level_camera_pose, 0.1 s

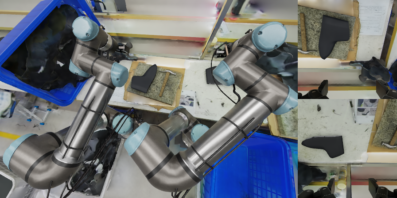R 339 559 427, 10 87 48, -99 2 17, 65. L -212 570 501, 7 89 45, -99 0 16, 88. Camera 981, -7 94 35, 100 8 0
R585640357510587548401502517065 L447643375507589545401500516088

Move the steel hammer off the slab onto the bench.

R571659363509592537402502520055
